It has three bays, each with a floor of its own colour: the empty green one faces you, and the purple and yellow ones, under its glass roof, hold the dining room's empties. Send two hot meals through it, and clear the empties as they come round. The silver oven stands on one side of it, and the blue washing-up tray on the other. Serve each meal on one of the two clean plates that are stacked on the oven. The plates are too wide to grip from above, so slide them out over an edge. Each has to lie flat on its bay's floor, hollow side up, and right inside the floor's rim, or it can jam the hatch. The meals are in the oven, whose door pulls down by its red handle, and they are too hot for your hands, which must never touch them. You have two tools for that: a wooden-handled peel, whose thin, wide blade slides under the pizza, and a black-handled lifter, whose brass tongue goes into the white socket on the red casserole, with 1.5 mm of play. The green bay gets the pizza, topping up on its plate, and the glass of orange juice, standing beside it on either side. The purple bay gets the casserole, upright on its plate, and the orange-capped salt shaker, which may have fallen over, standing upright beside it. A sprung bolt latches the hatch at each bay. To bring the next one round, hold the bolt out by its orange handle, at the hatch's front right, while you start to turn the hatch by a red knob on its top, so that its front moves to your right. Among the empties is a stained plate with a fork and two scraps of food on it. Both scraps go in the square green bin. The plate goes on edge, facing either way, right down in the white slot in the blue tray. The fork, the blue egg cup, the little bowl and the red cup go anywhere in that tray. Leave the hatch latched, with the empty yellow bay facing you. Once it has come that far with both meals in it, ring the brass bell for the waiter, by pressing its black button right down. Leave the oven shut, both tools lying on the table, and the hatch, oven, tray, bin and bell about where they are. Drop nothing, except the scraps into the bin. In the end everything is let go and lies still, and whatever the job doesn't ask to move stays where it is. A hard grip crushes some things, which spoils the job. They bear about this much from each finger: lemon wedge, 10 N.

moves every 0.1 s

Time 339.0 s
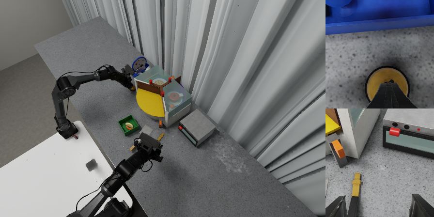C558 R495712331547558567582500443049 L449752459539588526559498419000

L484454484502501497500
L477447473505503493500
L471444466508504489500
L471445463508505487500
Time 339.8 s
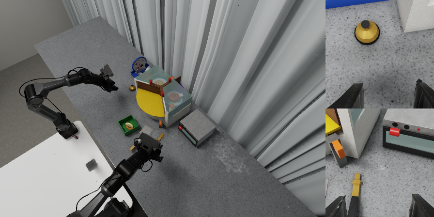C558 R495712331547558567582500443049 L428728436555578529551496414046

L478453469511506482506
L482457475510505484500
L484462479509505485500
L484465480508504486500
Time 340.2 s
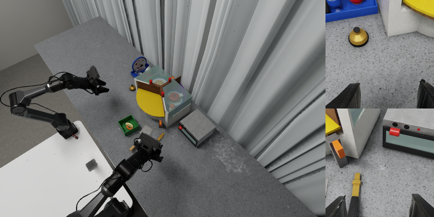C558 R495712331547558567582500443049 L419718426567567532546496411049

L493473488506503489500
L501480496505502493500
L507486502503501495500
L508489503503501496500
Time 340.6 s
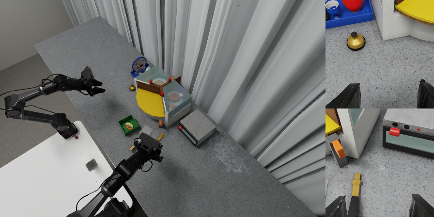C558 R495712331547558567582500443049 L416715423570564532544497410049

L508489503503501496500
L508488504503500496500
L507489504502500496500
L506491503502500497500
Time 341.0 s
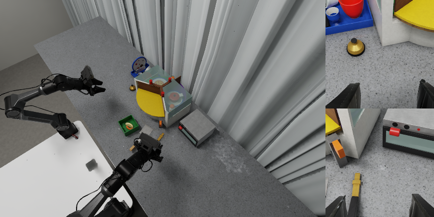C558 R495712331547558567582500443049 L417712424572561533544497410049

L504496502
L503499502
L502501501
hold
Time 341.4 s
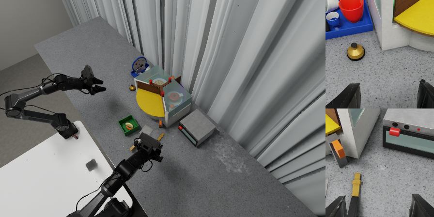C558 R495712331547558567582500443049 L418712424573560533544497410049

hold
hold
hold
hold
hold
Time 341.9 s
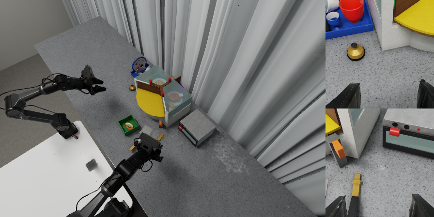C558 R495712331547558567582500443049 L418712424573560533544497410049

hold
hold
hold
hold
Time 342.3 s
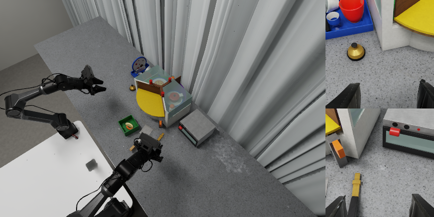C558 R495712331547558567582500443049 L418712424573560533544497410049

hold
hold
hold
hold
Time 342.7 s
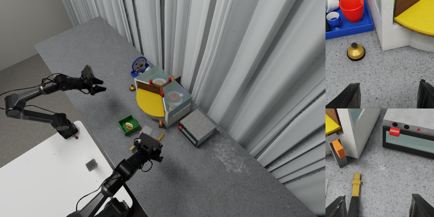C558 R495712331547558567582500443049 L418712424573560533544497410049

done
